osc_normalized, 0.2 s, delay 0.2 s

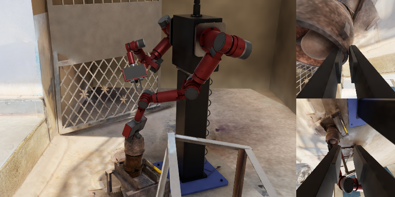R 347 -68 679, -11 45 -88, -98 12 18, 20. L 472 131 441, 19 -35 -92, 83 56 -4, 10. Camera 940 1740 1308, -32 -88 -34, -94 34 0

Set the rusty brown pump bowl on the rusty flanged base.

[0.000, 0.000, 0.000, 0.000, 0.000, 0.000, 0.50, 0.001, -0.001, -0.012, 0.004, -0.001, -0.001, 1.00]
